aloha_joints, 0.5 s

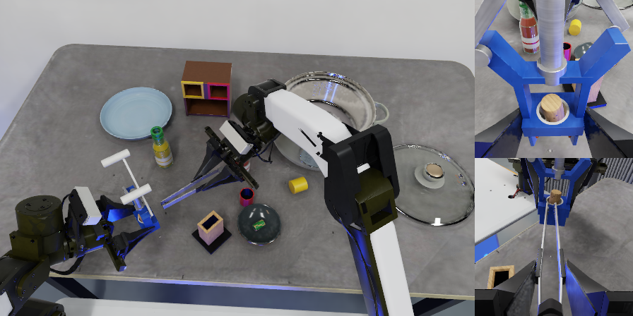R joints 31 130 112 -80 -63 -104, 282 50 136, -54 72 -43, 78 63 7, 24. L joints -9 34 12 -9 39 23, 203 159 117, 54 -73 -42, -80 -60 0, 46. Camera -78 -30 726, 58 2 -81, 5 -100 1
[-0.156, 0.596, 0.213, -0.161, 0.678, 0.396, 0.52, 0.547, 2.264, 1.947, -1.397, -1.097, -1.822, 0.27]

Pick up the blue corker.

[-0.156, 0.596, 0.213, -0.161, 0.678, 0.396, 0.00, 0.603, 2.187, 1.990, -1.423, -0.883, -2.039, 0.00]
